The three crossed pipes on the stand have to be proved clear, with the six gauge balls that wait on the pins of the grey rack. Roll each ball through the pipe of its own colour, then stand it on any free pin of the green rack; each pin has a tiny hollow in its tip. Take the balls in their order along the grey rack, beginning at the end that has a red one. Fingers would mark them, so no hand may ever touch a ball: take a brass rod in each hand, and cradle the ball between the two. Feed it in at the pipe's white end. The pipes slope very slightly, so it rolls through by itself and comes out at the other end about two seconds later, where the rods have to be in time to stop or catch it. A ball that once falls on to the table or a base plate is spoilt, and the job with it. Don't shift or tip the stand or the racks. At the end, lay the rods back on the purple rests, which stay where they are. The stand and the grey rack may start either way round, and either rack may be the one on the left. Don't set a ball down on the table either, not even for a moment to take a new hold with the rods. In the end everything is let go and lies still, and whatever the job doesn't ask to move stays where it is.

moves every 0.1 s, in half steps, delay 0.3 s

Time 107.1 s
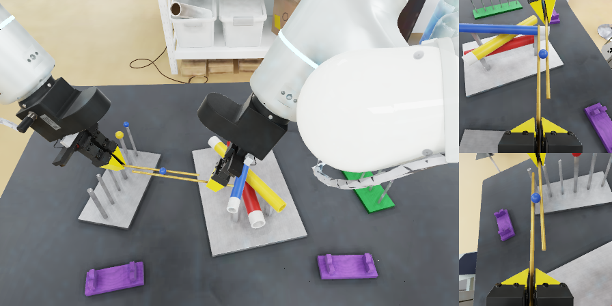C548 R494610330448584484517529594003e613505270 L452610341548587492483501401003e356521249

R512502499 L513502495
R512500499 L513502495
R510500497 L513500495
R510502497 L512500493
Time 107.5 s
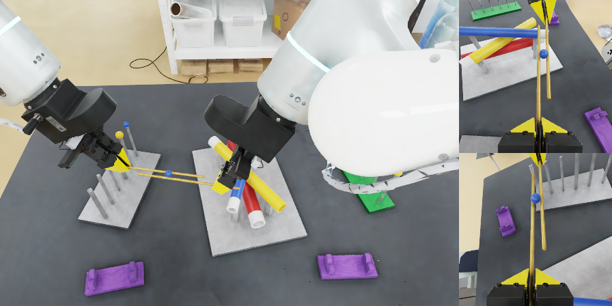C548 R496610328448584484517529594003e615504269 L455610340548587492483501401003e356521249

R509502498 L512500496
R504502499 L508502497
L502502499
hold
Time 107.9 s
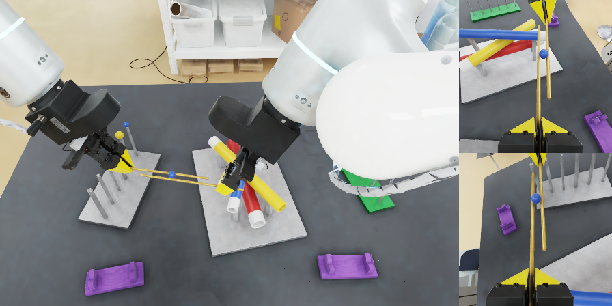C548 R498610328448584484517529594003e617504269 L456610339548587492483501401003e356521250

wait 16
R503500500 L504500499
R504500499 L508500497
R510500497 L511498494
R515500496 L515498493
R518500494 L519498492
R522500493 L524498489
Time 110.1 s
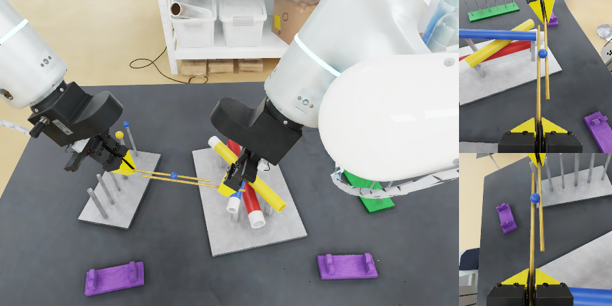C548 R499610327449584484518529594003e617504268 L457611339548587492482500402003e357521250

R528500491 L527496486
R530500489 L529496485
R531500488 L532498485
R531500488 L532498485
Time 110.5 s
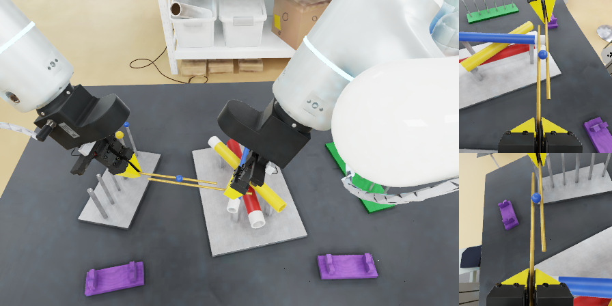C548 R502610326449584484517529594003e620503266 L460611337548587492483500402003e357521251

R531502488 L533500484
R531504488 L532500485
R530508487 L529504485
R529508488 L529508485
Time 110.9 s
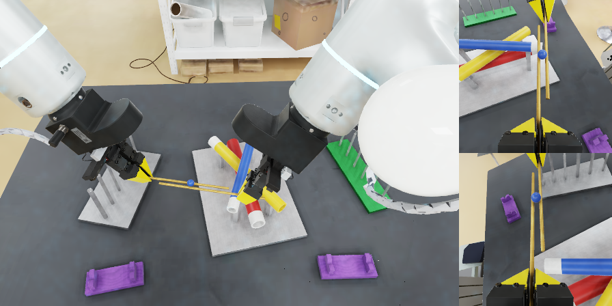C548 R507610323449584484518529594003e624503264 L466611335548587492483500401003e358521252

R529512488 L527510486
R528512491 L526510485
R527514489 L524512486
R525514490 L526512487
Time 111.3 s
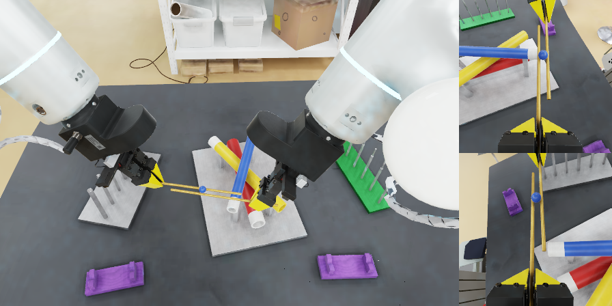C548 R512611321449584484517529594003e628503261 L471612332548587492483501402003e359521254

R524516489 L523514487
R523518490 L521516488
R521520491 L518518491
R519520492 L518518491
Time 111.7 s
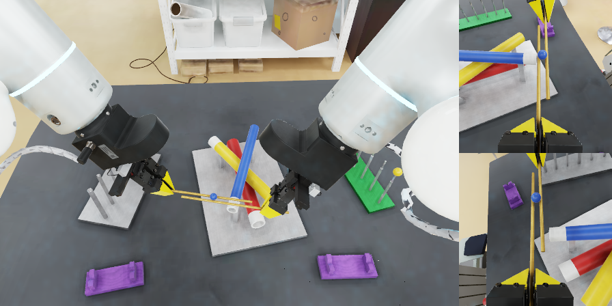C548 R516614319448584484517529594003e631503260 L475614330548587492483501402003e360522256

R518520494 L517518492
R516520495 L514520492
R515524493 L512520493
R512526493 L509522493
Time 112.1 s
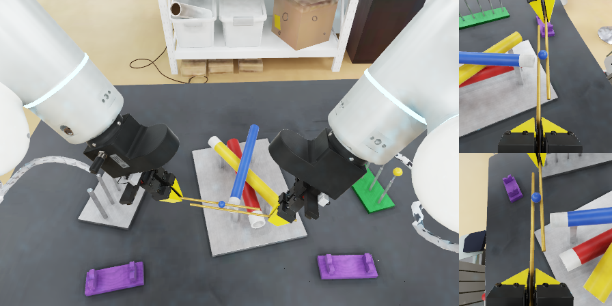C548 R520617317448584484517529594003e633503259 L478618329548587492482501402003e361524258

R511524494 L506520495
R508522494 L505520496
R505518496 L503516500
R503516498 L501514502
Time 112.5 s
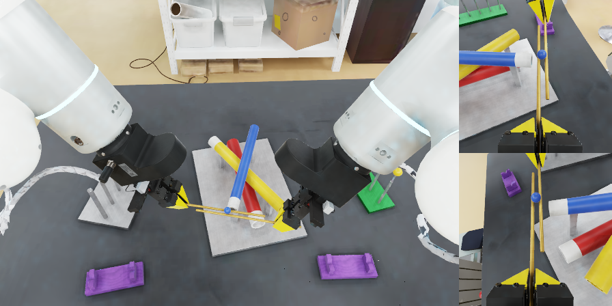C548 R522621316448584484518529594003e634504260 L480621328548587492482501402003e361525261

R504514499 L500512503
R503514500 L498510504
R502514499 L497510505
R502514499 L497510505
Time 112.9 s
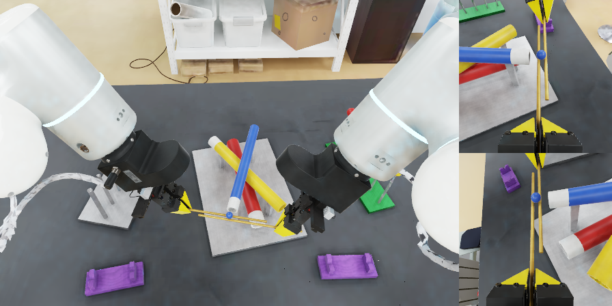C548 R522623316448584484518529594003e633505261 L481624327548587492482501402003e362527262

R502510499 L497508505
R501506502 L498506504
L499502506
L499498506
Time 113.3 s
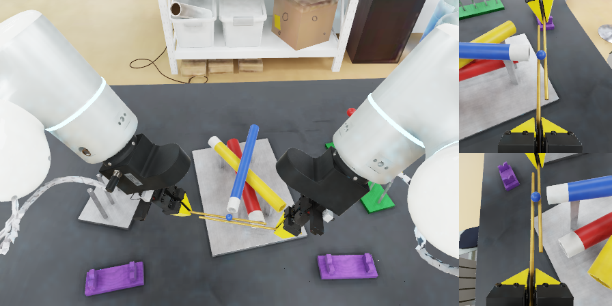C548 R522625316448584484518529594003e633505262 L481626327548587492482501402003e362527263

L498498504
L498498504
L498498504
L498498504
L498498504
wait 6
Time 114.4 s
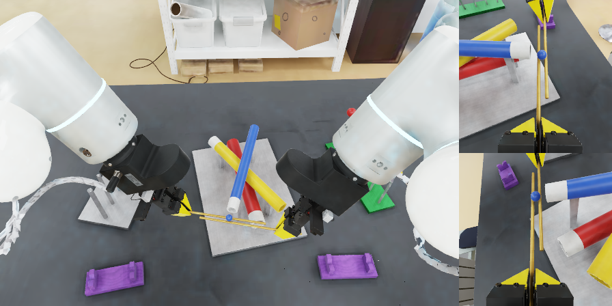C548 R523626316448584484518529594003e632505262 L481626327548587492482501402003e362528263

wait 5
L502500499
R500498500
R503498500 L504500499
R503496500 L504500499
R502494503
R502492503
R501492504
R499490506
R499490506
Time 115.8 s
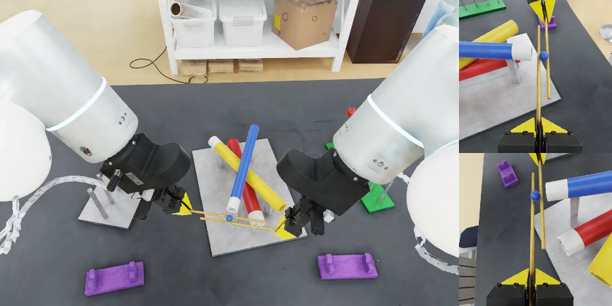C548 R523626316449584483518529594003e633505262 L481626328548587492482501402003e362528263

R499490506
R498488504
R498484504
R499466508
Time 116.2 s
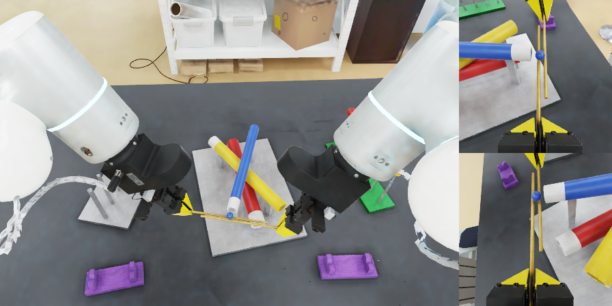C548 R523625317449584483518529594003e633505262 L481626327548587492482501402003e362528263

R500450513
R503456533507502502498
R506472546508502501498
R512488557508500501498
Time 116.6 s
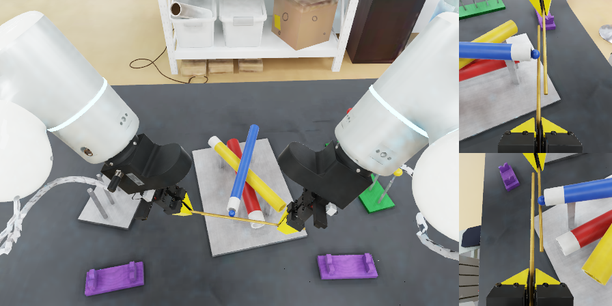C548 R524622317449584483518530594003e634505261 L482626327548587492482501402003e362528263

R515496567510500500498
R517502573509502498498
R517504573509502498498
R517502573509502498498
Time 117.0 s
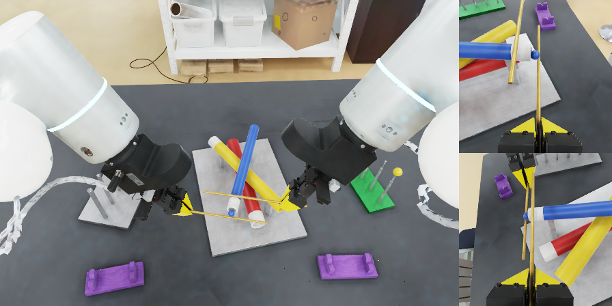C548 R525617326449585487517524596003e635505260 L482626327548587492482501402003e362528263

R517502573507502499498
R517502573507502499498
R518502575509502498498
R517500573509502498498
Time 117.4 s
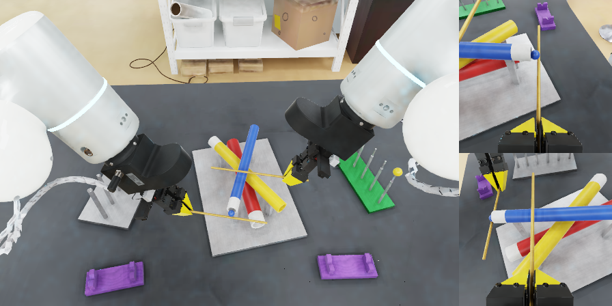C548 R528617339450586493517518597003e633506264 L482626327548587492482501402003e362528263

R516500572509502498498
R517502573509502498498
R517502573509502498498
R517502573509502498498
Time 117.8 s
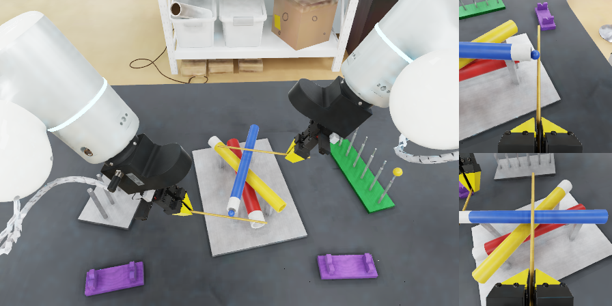C548 R531617353450587498517512598003e630509268 L482626327548587492482501402003e362528263

R517502573509502498498
R516504566509502498498
R516504559507502499498
R510504535
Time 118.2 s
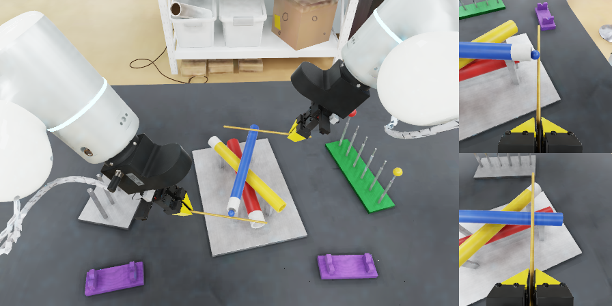C548 R534617367451587504517505598003e627511272 L482626327548587492482501402003e362528263

R507512525503502500498
R505522519
R504520512
R504520505
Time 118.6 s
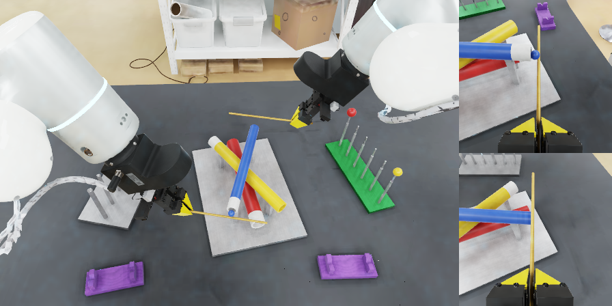C548 R536618376452587508518501598003e625514276 L482626327548587492482501402003e362528263

R500518503
R500520500
R500520497
R500516497
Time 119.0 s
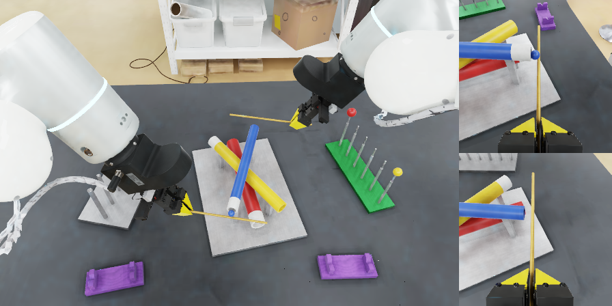C548 R536621378452587509518500598003e625515277 L482626327548587492482501402003e362528263

R500516497
R502512499
R502512496
R499510496
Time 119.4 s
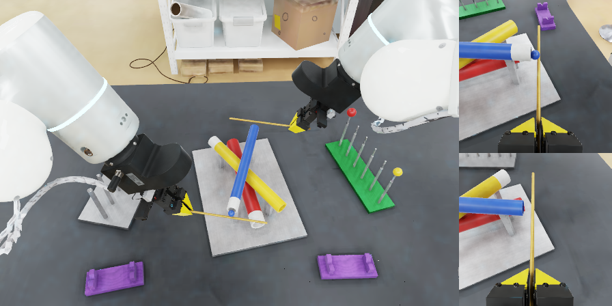C548 R536624378452587509518500598003e624516279 L482626327548587492482501402003e362528263

R499510496
R500506497
hold
hold
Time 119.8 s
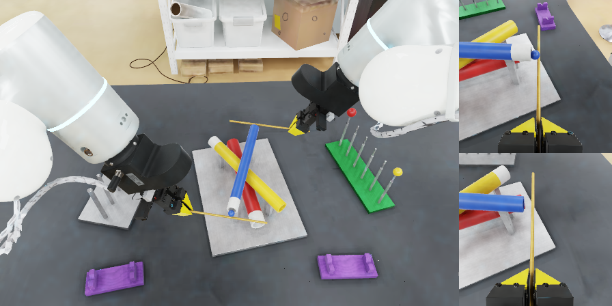C548 R536625378452587509518500598003e624517279 L482626327548587492482501402003e362528263

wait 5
L501498502
hold
L501496504
R500500500 L501496504
L502494506
L502494503
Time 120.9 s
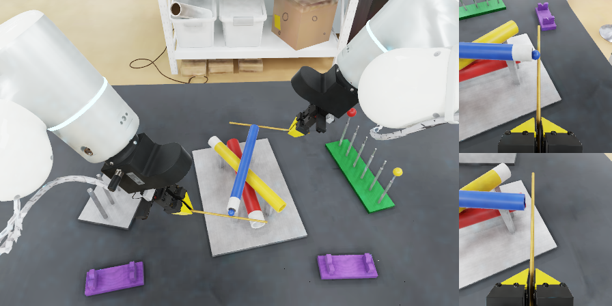C548 R536626378452587509518500598003e624517279 L482626328548587492482501402003e362528264

L502494503
L501494502
L500496500
L499484496
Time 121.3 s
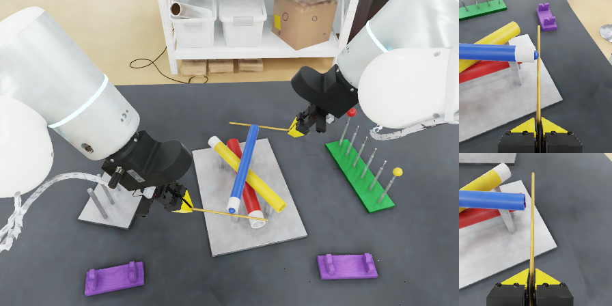C548 R536626378452587509518500598003e624517279 L482625329548587492482501402003e362528264

L497474492
L501460504
L505454516
L511466543
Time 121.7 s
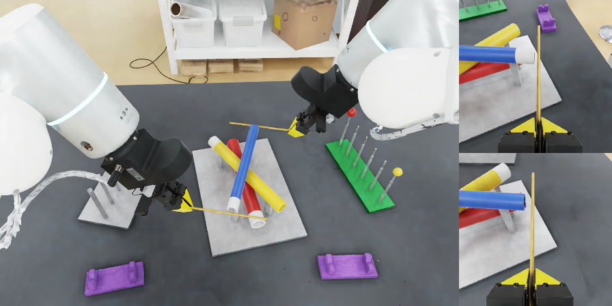C548 R536626378452587509518500598003e624517279 L482624328548587492482500402003e362527263

L511480560
L514494570
L517498573
L518498575
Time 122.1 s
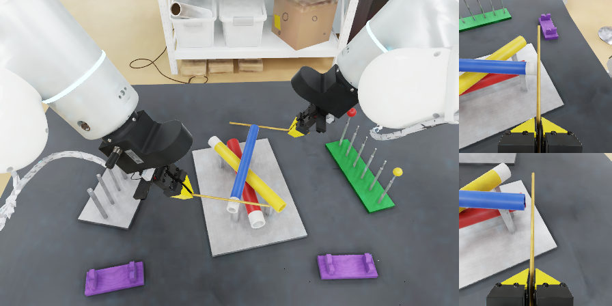C548 R536626378452587509518500598003e624517279 L483618332548588492482500402003e364525263

L518498575
L518498575500500500497
L518498575
L518498575
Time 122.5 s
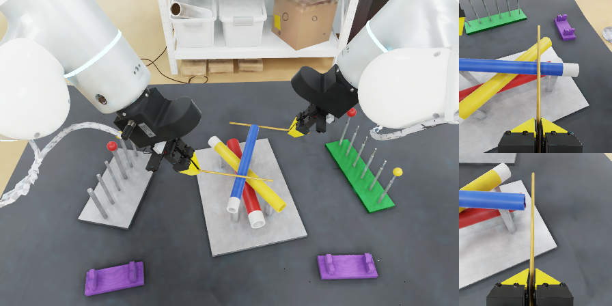C548 R536626378452587509518500598003e624517279 L485617346548588492482500402003e369530271

L518498575
L518500575
L516498576
L516500576
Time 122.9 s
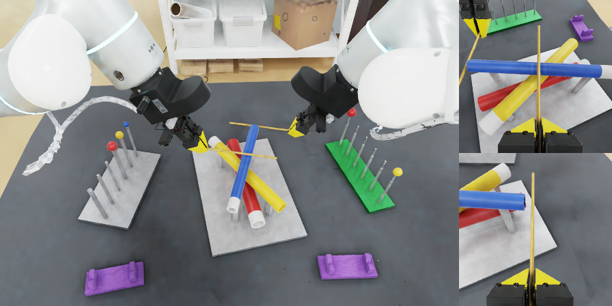C548 R536626378452587509518500598003e624517279 L488617359547588491481500402003e375534279

L516498576
L518500575
L517500573
L511500547
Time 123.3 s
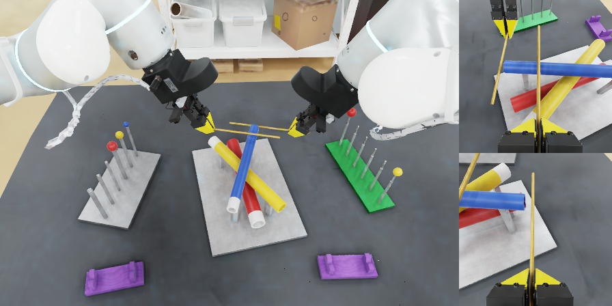C548 R536626378452587509518500598003e624517279 L491617373547588491481500402003e383539286

L510500538
L510504538
L508502532
L505514519
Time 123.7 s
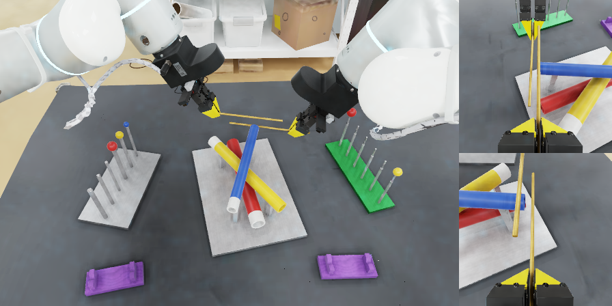C548 R536626378452587509518500598003e624517279 L493617384547588492482500402003e391544291

L503522510
L502522506
L498522501
L496520501
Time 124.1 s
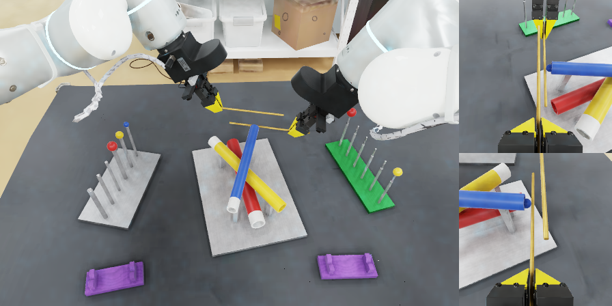C548 R536626378452587509518500598003e624517279 L495619389548588492482501402003e395547294

L494520499
L496520495
L498520494
L498518494
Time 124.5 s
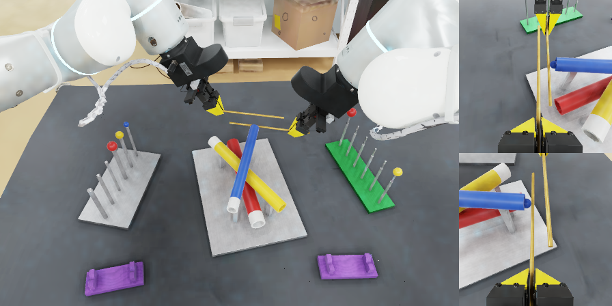C548 R536626378452587509518500598003e624517279 L495622390548587492482501402003e396549294

L498516494
L498514494
L498512494
L496508495
